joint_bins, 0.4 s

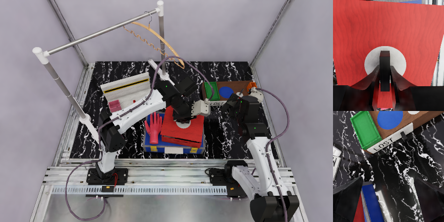R joints 1 48 45 -31 10 27, 275 -308 196, 81 -16 -56, -36 -89 -27, 86. L joints -56 114 116 -71 20 38, 217 -69 198, -7 -48 -87, -99 14 0, 15. Camera -171 12 947, 50 0 -86, 0 -100 0

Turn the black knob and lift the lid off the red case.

128 128 128 128 128 128 255 128 127 126 128 128 129 0
